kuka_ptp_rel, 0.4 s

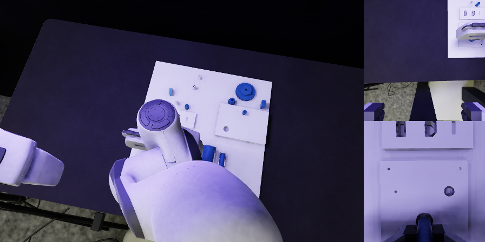R joints 28 31 3 -125 -4 156 78, 469 35 48, -1 0 -100, 2 -100 0, 15. L joints 0 -38 0 -159 0 120 45, 326 253 314, -1 -1 -100, 1 -100 1, 78. Camera 305 -50 807, 33 7 -94, 22 -98 0

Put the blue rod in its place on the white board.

R: PTP_REL {A1 0.02, A2 0.06, A3 0.03, A4 0.12, A5 -0.03, A6 -0.08, A7 0.06}
R: GRIP(0.0)
L: GRIP(78.0)
